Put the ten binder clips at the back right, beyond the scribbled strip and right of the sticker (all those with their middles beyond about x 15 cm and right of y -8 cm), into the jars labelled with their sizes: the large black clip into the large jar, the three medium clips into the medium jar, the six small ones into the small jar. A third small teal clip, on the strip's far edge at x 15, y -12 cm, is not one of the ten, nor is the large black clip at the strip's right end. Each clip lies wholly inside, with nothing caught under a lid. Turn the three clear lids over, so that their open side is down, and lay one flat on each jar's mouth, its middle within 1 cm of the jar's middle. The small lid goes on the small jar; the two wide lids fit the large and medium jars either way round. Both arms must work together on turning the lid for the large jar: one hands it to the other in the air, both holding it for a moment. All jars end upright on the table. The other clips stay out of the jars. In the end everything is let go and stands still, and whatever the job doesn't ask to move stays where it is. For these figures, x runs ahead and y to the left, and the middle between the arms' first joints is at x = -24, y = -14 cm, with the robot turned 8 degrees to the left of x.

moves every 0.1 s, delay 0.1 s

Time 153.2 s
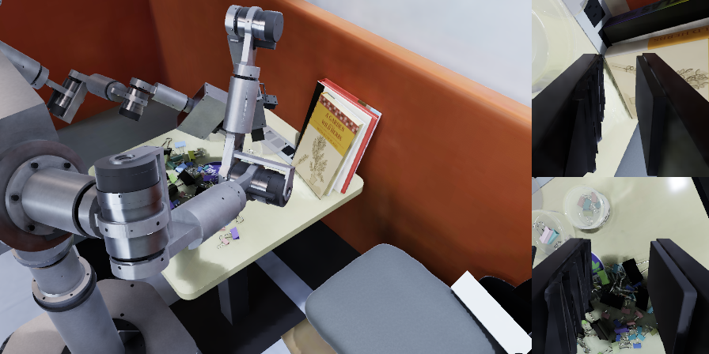C544 R491676472511598519514517403030e482661418 L484706510578560517561421493017e370683536

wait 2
L502503505500499502500e502499500
L506510517502499506500e508494501
L509517530504499511500e514489504
L510521541505498515500e521483504
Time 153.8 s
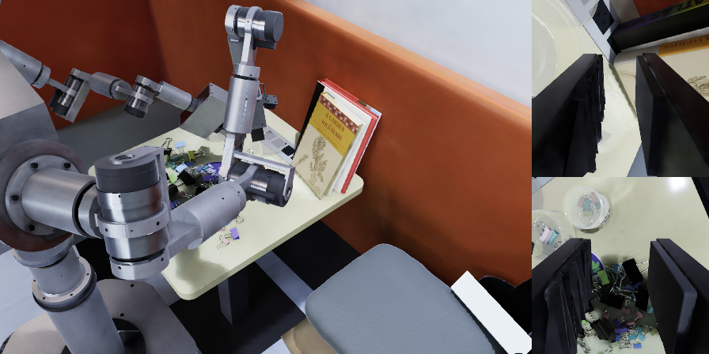C544 R491676472511598519514517403030e482661418 L485709514574565519567426491017e372681536

L509521546503498518500e525479504
L506519544500499520500e527475504
L502515537496500520500e527473503
L499511526493501518500e525472503
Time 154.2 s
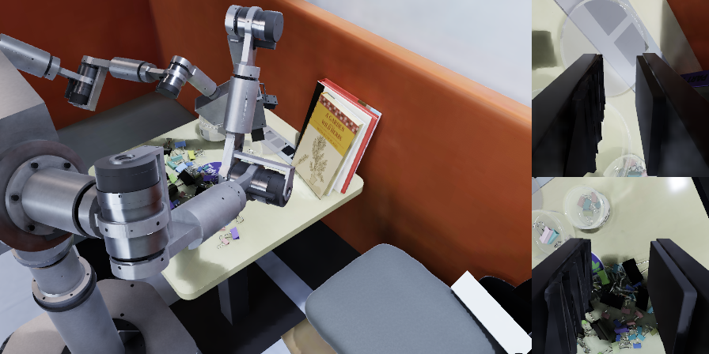C544 R491676472511598519514517403030e482661418 L488718531555580523583446490017e381673538

L497505515490502515500e521474502
L496501507490503512500e517477501
L498497500491503507500e512482501
L499497499494502504500e507490501
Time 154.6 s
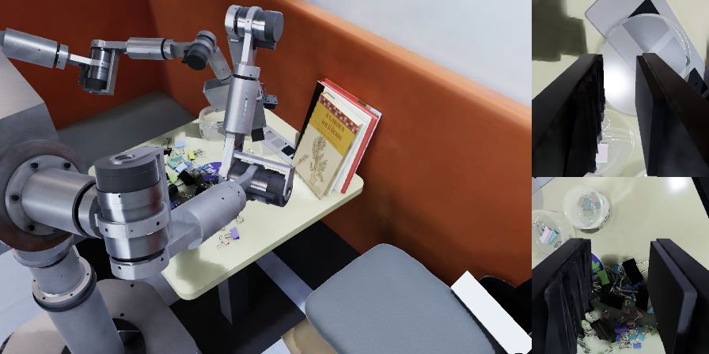C544 R491676472511598519514517403030e482661418 L486722539533594509594467492017e391662539

Le503496499
hold
hold
hold
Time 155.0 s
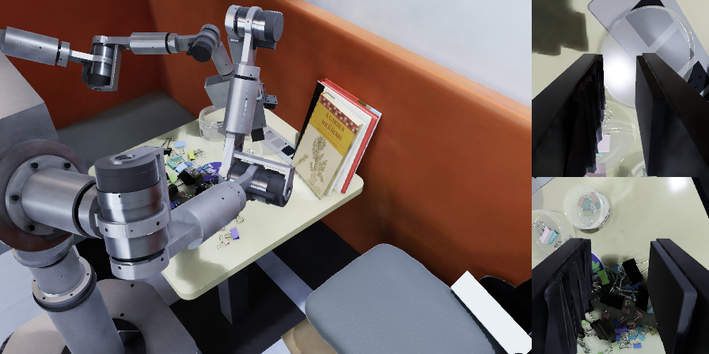C544 R491676472511598519514517403030e482661418 L485722539531595505595470492017e392659538

hold
L501516498e499503497
L502543498e499507492
L501546499e499507491
L498523500e499503495
L498505501
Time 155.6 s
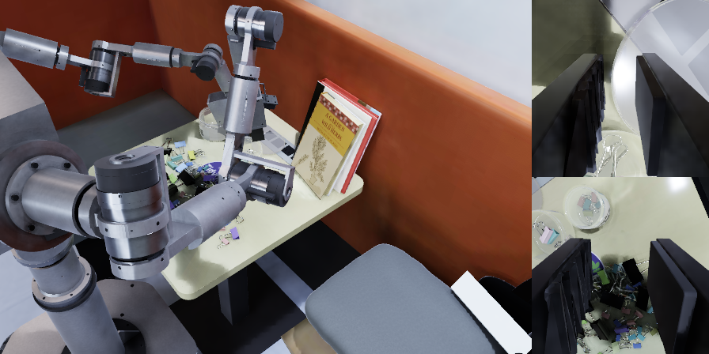C544 R491676472511598519514517403030e482661418 L486736539530595505595470493017e392661536

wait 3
L500501500
L500502500
L500502499
L500502499
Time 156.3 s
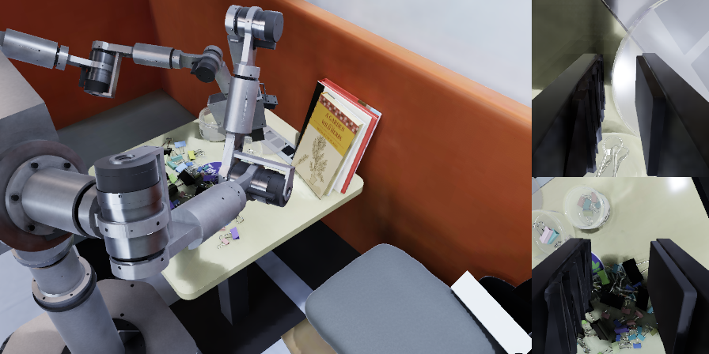C544 R491676472511598519514517403030e482661418 L486736539531595505595470493017e392661535

L500502500
L500503501
L500503500
L500503500
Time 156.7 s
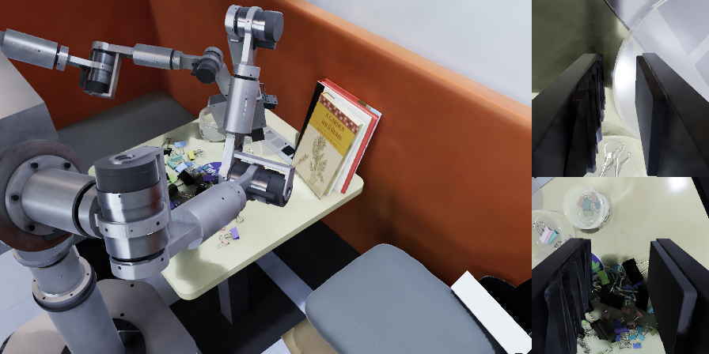C544 R491676472511598519514517403030e482661418 L486737539531595505595470493017e392661535

L500502500e499497505
L500502500e499497506
L499502502
L499502501
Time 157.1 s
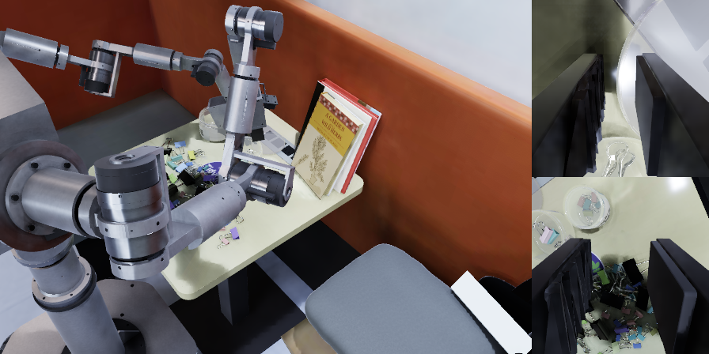C544 R491676472511598519514517403030e482661418 L486738538531595504595470492017e392660536

L500503500
L500503500
L500500500
hold
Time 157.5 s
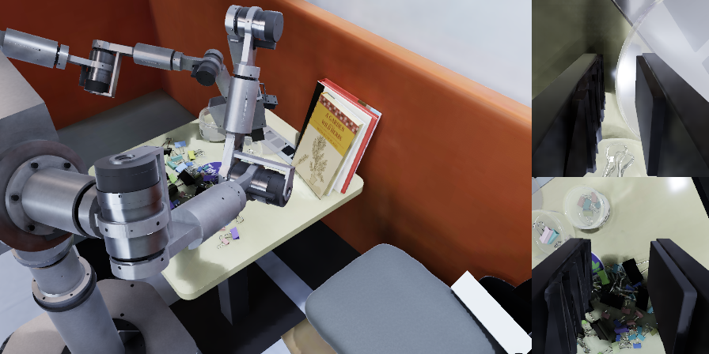C544 R491676472511598519514517403030e482661418 L486739538531595504595470492017e392660536

hold
L499499500
L498499500
hold
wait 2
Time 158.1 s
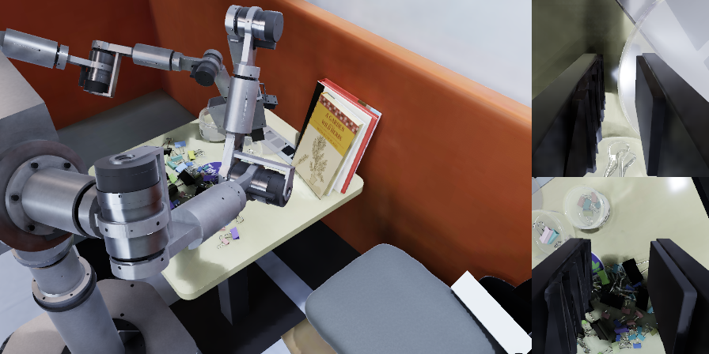C544 R491676472511598519514517403030e482661418 L486739538531595504595470492017e392661536

hold
L500500500500500500484
L500500500500500500484
hold
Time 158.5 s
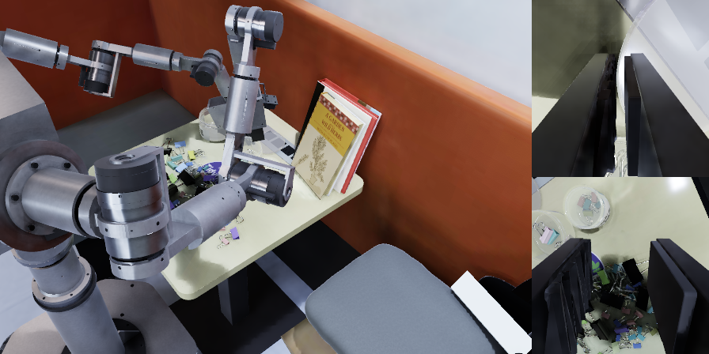C544 R491676472511598519514517403030e482661418 L486739538531595504595470492005e392661536

hold
hold
L502497504
L503494509
L503483507
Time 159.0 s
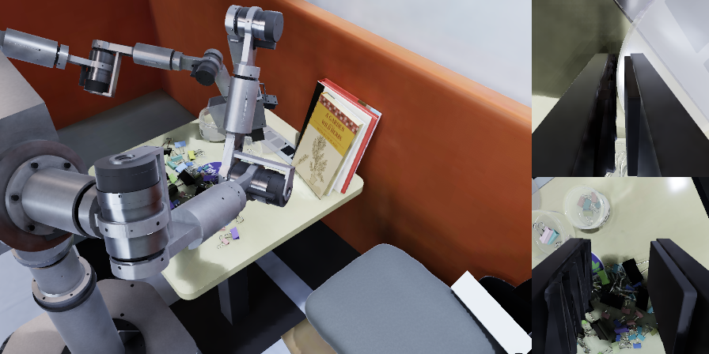C544 R491676472511598519514517403030e482661418 L486738539530595504595470492005e392660536

L502474504
L501471502
L501471501
L501470501
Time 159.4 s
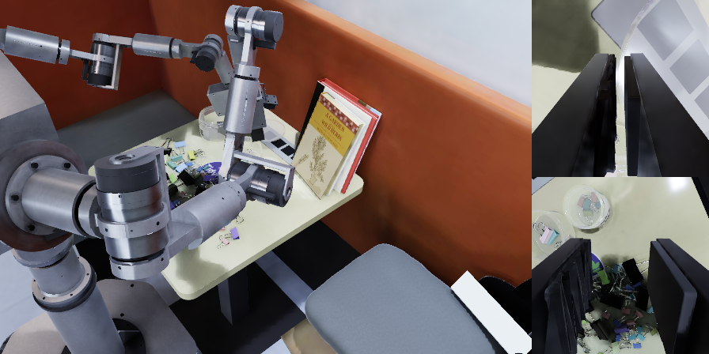C544 R491676472511598519514517403030e482661418 L486728541530595505595470492005e393657540

L501469500
L501483500
L501496501
hold
